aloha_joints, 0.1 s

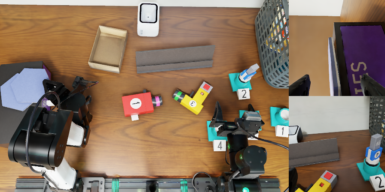R joints -1 1 0 -5 2 4, 243 -256 182, 100 -4 -8, -4 -100 -4, 98. L joints -7 105 16 74 -53 78, 332 347 110, 67 72 -15, -11 -10 -99, 55. Camera 26 34 900, 33 -2 -94, 0 -100 2
[-0.119, 1.828, 0.271, 1.298, -0.926, 1.359, 0.56, -0.013, 0.013, 0.003, -0.079, 0.037, 0.068, 1.00]

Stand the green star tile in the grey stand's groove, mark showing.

[-0.114, 1.835, 0.282, 1.298, -0.908, 1.360, 0.57, -0.013, 0.013, 0.003, -0.079, 0.037, 0.068, 1.00]
